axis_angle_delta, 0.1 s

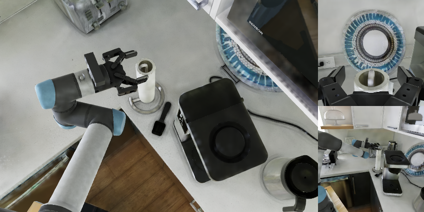R 685 27 317, 68 -70 -21, -72 -70 0, 78. Camera 365 -153 1147, 26 9 -96, 34 -94 0

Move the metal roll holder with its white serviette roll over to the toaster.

rotation: -0.20 -0.94 -0.27 0.1; gripper: 3.7
